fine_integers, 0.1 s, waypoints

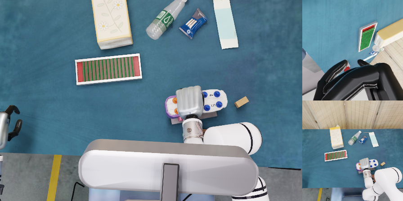R 388 -116 106, -4 17 -98, 98 19 -1, 57, tips -27 94 124, -41 139 140, -43 79 92, -54 79 74, -68 84 61. L 320 420 187, 42 -61 -67, 88 9 47, 18, tips 29 97 114, 53 115 133, 49 78 87, 63 78 74, 72 83 55. Camera 209 1 1117, 19 1 -98, 3 -100 0
38789,-11632,10591,-19095,-23097,-1523,5748,-2696,9384,12380,-4127,13907,14011,-4274,7927,9248,-5429,7892,7420,-6841,8421,6140,32023,41956,18663,16970,15699,-1408,1751,2852,9743,11438,5293,11525,13331,4944,7803,8664,6330,7822,7394,7219,8349,5465

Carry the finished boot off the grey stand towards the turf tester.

39388,-11612,14191,-19147,-23216,-1680,3257,-2697,9380,12384,-4127,13906,14011,-4270,7926,9240,-5424,7891,7412,-6840,8421,6139,31985,41923,18706,17121,15658,-1471,1800,2814,9798,11355,5273,11352,13265,4944,7803,8664,6316,7817,7375,7219,8349,5465
